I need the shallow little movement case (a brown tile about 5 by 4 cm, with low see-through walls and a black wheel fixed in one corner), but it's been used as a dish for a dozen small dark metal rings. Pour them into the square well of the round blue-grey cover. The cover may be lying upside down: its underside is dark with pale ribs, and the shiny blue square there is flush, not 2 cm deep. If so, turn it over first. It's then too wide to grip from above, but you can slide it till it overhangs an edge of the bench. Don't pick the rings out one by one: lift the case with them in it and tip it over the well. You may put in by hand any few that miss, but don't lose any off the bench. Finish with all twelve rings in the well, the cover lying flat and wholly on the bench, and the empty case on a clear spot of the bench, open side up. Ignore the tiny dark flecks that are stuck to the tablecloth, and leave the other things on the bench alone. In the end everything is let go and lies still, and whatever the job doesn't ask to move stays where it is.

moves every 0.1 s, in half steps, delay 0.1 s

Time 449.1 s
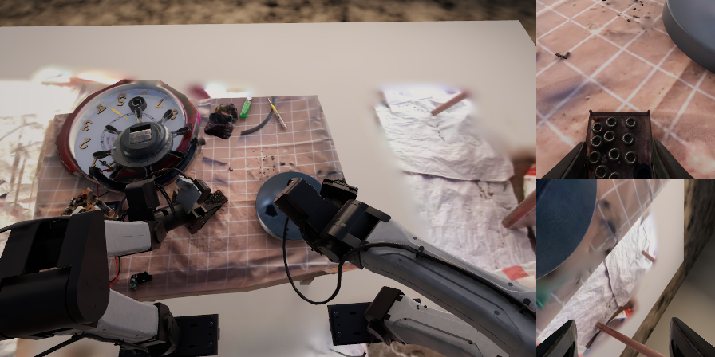C561 R537643318529567569524425562058 L463672328566552554565497424041

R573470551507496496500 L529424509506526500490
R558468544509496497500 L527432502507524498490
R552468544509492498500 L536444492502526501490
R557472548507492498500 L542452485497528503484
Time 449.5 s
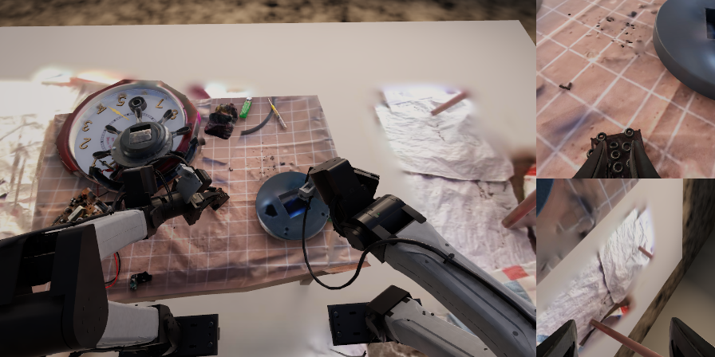C561 R548641324530567568524426562058 L466664330569553549559498419008

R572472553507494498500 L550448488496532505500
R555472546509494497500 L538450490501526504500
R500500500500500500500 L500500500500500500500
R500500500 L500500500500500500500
